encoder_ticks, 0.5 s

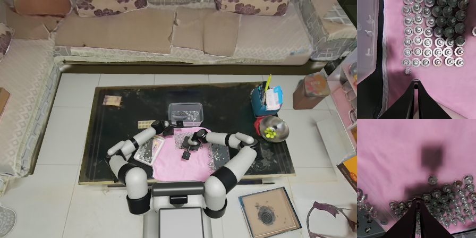R joints -71 43 -95 -102 -26 -5 -55, 353 -102 73, 0 -1 -100, 42 91 -1, 4. L joints -41 30 -56 -98 -4 47 -56, 468 16 74, 4 -34 -94, -100 -6 -2, 5. Camera -140 14 1345, 49 -3 -87, -5 -100 1
1236,2532,964,886,1751,1988,1421,4,1584,2384,1412,933,2002,2581,1416,5

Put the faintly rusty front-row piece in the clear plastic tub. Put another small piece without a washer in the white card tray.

1243,2527,1005,918,1784,1993,1405,0,1583,2436,1411,877,2023,2589,1415,0
